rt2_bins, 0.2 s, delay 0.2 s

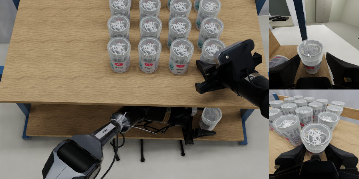R 418 -179 315, 78 38 -51, 44 -90 0, 48. L 354 -211 90, -6 -94 -34, -100 7 0, 68. Camera 5 20 989, 45 -2 -89, -5 -100 0

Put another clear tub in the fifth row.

0 123 126 132 129 128 128 100 128 129 130 128 128 128 239
